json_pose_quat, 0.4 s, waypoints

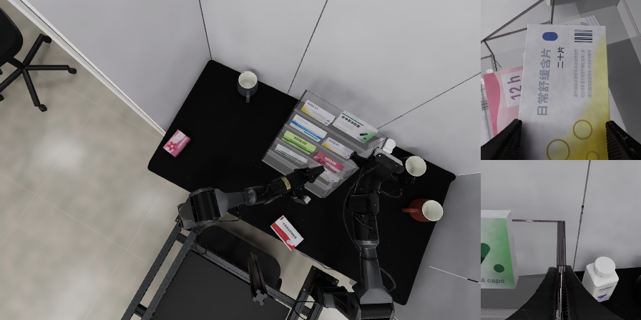R 477 -159 313, 90 -8 -42, -9 -100 0, 2. L 376 -45 155, 78 -60 -19, -2 29 -96, 53. Camera 136 145 1065, 15 8 -98, 47 -88 0
{"right": {"position": [0.477, -0.159, 0.313], "rotation": [0.024, 0.841, -0.039, 0.538], "gripper": 0.002}, "left": {"position": [0.376, -0.045, 0.155], "rotation": [0.343, -0.264, 0.726, -0.535], "gripper": 0.053}}

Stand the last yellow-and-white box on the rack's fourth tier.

{"right": {"rotation": [0.023, 0.838, -0.042, 0.544], "gripper": 0.000}, "left": {"position": [0.375, -0.043, 0.135], "rotation": [0.332, -0.264, 0.726, -0.541], "gripper": 0.046}}
